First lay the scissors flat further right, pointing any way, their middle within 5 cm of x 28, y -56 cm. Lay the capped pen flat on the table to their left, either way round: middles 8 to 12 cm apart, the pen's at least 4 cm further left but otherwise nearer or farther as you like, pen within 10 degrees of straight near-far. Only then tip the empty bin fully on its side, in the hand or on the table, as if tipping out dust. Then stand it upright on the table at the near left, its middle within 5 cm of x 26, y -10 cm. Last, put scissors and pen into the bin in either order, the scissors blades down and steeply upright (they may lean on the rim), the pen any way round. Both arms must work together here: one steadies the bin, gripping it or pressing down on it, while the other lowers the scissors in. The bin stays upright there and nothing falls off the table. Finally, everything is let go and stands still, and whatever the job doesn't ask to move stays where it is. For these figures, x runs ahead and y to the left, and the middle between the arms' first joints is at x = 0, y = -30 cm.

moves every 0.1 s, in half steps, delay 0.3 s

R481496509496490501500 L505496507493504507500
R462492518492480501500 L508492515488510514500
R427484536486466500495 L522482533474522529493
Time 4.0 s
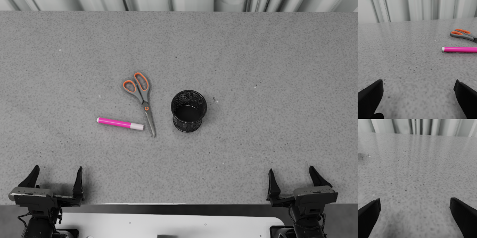C572 R576698280491538592600500509100 L428698282503532595599509493100

R401470551484454499495 L532460549468532540493
R375446565484450499494 L542442560463544549492
R360430573483450497500 L545440564458552553495
R356420576483458495495 L545450553453560550495
R358418576483464493500 L550460545448566543500
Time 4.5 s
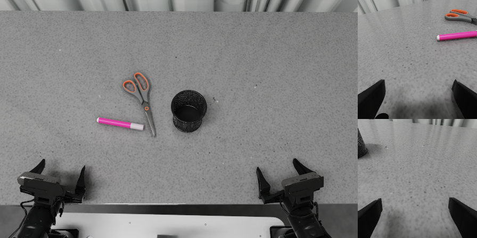C572 R565699284474548584596502528095 L430698285507550586595522479093

R366410571482472491500 L554482534449572535500
R373408567482476487500 L555502527450574528500
R379404564481482485500 L557512525453580520500
R380402562479486485500 L559512525453584512500
R385406563481490485495 L559502525458584501494
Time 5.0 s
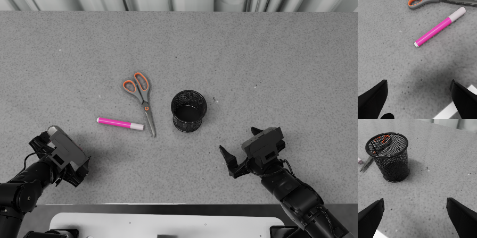C572 R537683299456561566585504553090 L438692295517579559564537432088

R389410563481492485495 L556488523462584492494
R393430566481494485495 L549480514478566487500
R395444566482496487500 L541476503492550487500
R397484553479496485500 L533474491496528487500
R399514541477494483500 L527472481496514487500
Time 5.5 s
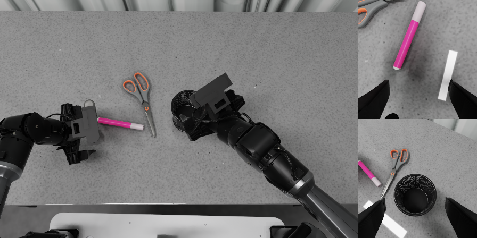C572 R512668314459575552580503559085 L446696304529593521513517402082

R410544519479492483500 L525472478494506487500
R421556503482490487500 L522472476492504487500
R446538491489492492500 L522474476492504489500
R465512485493494497500 L522474476492504489500
R488476486 L518478477494504491500
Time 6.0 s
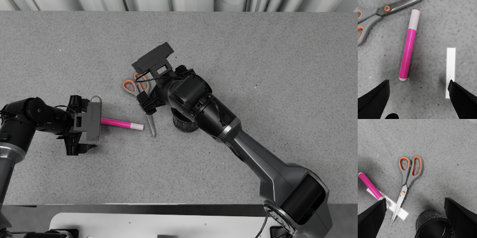C572 R488677327468588536578503562084 L448696307533593517498518402082

R500452488 L513482480495502493500
R508440489505500505500 L508488487
R510436488505500505500 L505494493
R512438486505500505500
R512438486505500505500
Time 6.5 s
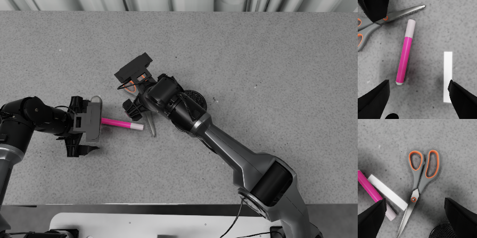C572 R480690326472592529576503565084 L450694305537592514498515401082

R510444488505500505500
R507458493505500503500
R503478495
R502496500
hold
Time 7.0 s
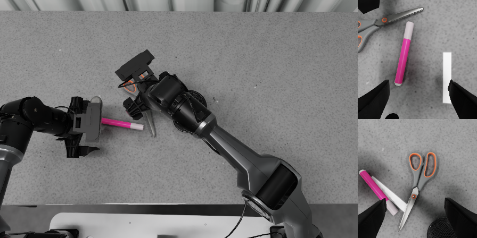C572 R482683325470591530576504564084 L450693305538592513498515401082

hold
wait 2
R495524509498500498488
R490546516495502495488
R482574523493502493482
R477594530492502491488
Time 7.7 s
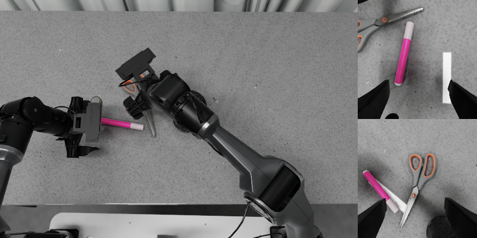C572 R482681325470590531577504564081 L450693305538592513498515401082

R480596528492502491489
R484588525495502493494
R489570518
R492556515500502498500
R498538511
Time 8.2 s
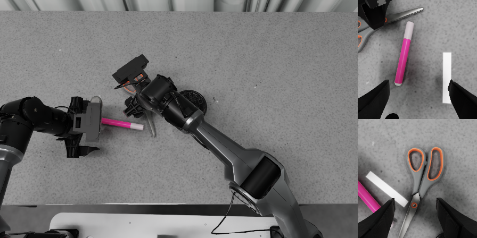C572 R479697328476594525577503564058 L450693305538592513498515401082

R501532506
R505520503500500498460
R505512503500500500460
R504508501500500500460
R504506501500500498474
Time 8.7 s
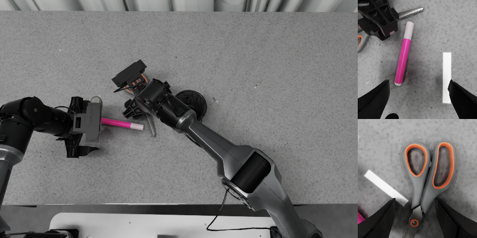C572 R477707330477594525578502563049 L450693305538592513498515401082

R506506501500500498475
R506506501498500498475
R506506501
R506506501
R506506501
R504506501
R504506499
R504504499
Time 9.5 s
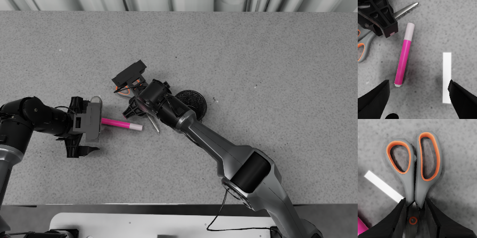C572 R477707330476594525577502563026 L450693305538592513498515401082

R502504498
R502504498
R502504498
R502504498
R502504498
R502504498
R502504498
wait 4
R500472500505500503490
R498442502507500507490
R497394496512500512490
R497346492517498519490
R499308482525496528490
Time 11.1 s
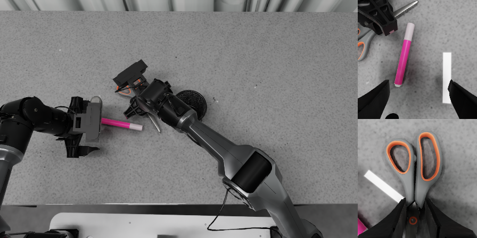C572 R478707330477594525577502563026 L450693305538592513498515401082

R505292471530492534490
R536316460527494528490
R565350451522498521490
R598400456512504512490 L521512519498510502478
R620434466507510507490 L543524538495520505478
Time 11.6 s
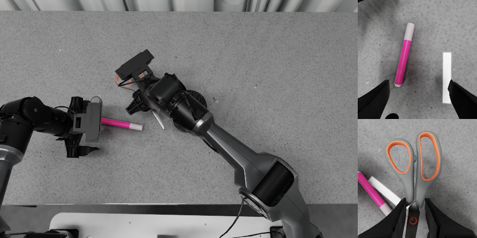C572 R482684326470590531577504564026 L450693305538592513498515401082

R636470476505516503490 L559544553491528508469
R639494481502520500490 L564562556487528508479
R637520486500524498490 L543570540485520508488
R634536490498526498490 L522568523485512508500
R631556493496528499490 L506550509489508508500
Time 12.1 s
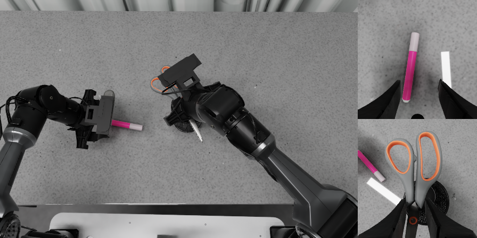C572 R508671315472590533581504558026 L457697311538592506489511401047

R627568498495530497490 L498532502493506505500
R624576500493534497490 L498512500499506504461
R624580500493536497490 L498502498501504504461
R616584501494536499490 L498504498501504504476
R606590501494534499490 L497504496501506504487
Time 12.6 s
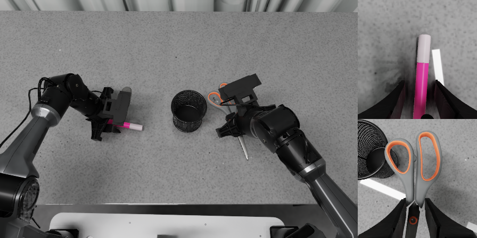C572 R540683308485594530592502539026 L462708315535593495484501401032

R564592508498522500490 L497502494501506504487
R529592514502512500490 L497502494501506504487
R503570520 L497502494
R496552523 L497504494
R494530525504500501535 L497504496
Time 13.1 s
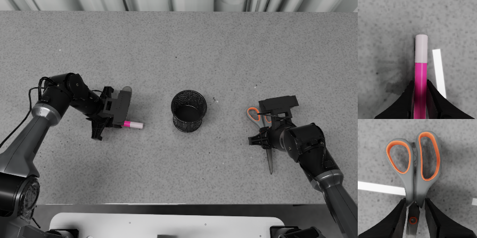C572 R563701304494596526599502516026 L462708315535593495484501401015

R497524519498500500535 L497502496
R496520513496500499528 L497502496
R496516513496500499509 L497502496
R496516513 L497502496
R496516511 L497502496
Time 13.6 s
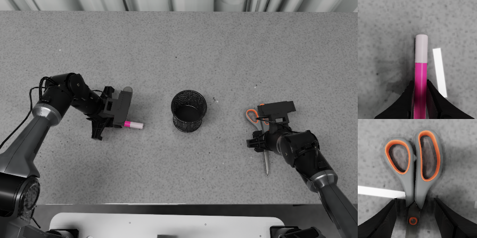C572 R563707305493595530599502515055 L462708315535594496482502402015

R498516511 L497502496
R497514507 L497502496
R497510507 L497502496
R497488509 L497502496
R498466511 L497502496
R510432535496508499517
R524406561500514500517
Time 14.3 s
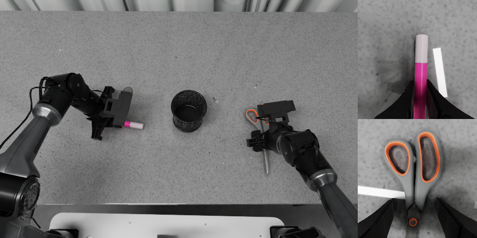C572 R563707305493595530599502515060 L462708315534594496482502402015

R538404583502520500525
R548420594500522500518
R541444580498518500516
R531460564498514500508
R516476538
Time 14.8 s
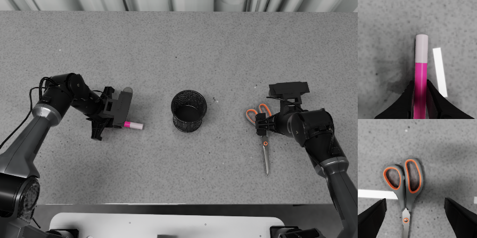C572 R568693314496596529600502506088 L462708315534594496482502402015

R506486521
R500492514
R498492512
R498492512
R498492512
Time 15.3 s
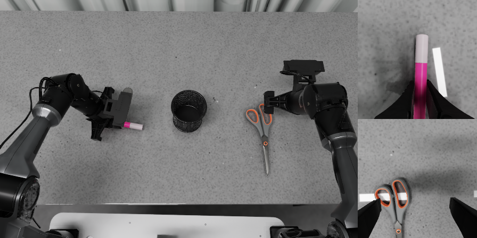C572 R573687322499596527600502498099 L462708315534594495481502402015

R498494511
R497496507
R498498502
hold
hold
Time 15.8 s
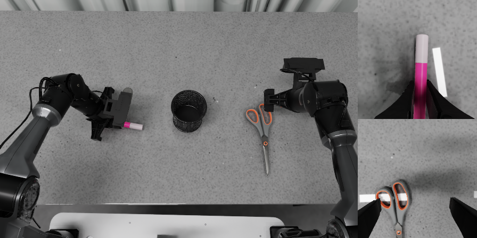C572 R573687323499596528600502498099 L462708315534594495481502402015

hold
L501472504508498497490
L503444506517498495490
L527426490518486499490
L555412479518474501490
L585436460507458505490
L601464449499450506490
L607484446497444505490
